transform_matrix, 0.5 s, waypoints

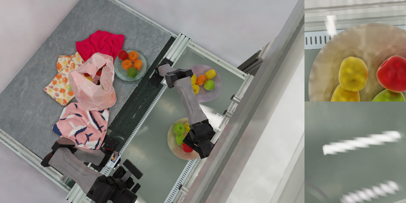R 193 -353 202, 25 -5 -97, 96 -10 26, 74. L 339 61 146, 29 7 -95, -5 -99 -9, 74. Camera 170 -58 1053, -10 16 -98, 84 55 0
right matrix: 0.116 0.960 0.254 0.193 0.993 -0.105 -0.055 -0.353 -0.026 0.259 -0.966 0.202; gripper: 0.074
left matrix: 0.955 -0.053 0.293 0.339 -0.075 -0.995 0.067 0.061 0.288 -0.086 -0.954 0.146; gripper: 0.074

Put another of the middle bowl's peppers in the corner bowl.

right matrix: 0.116 0.960 0.255 0.193 0.993 -0.105 -0.057 -0.353 -0.028 0.260 -0.965 0.202
left matrix: 0.984 -0.010 0.179 0.372 -0.008 -1.000 -0.014 0.070 0.179 0.012 -0.984 0.085
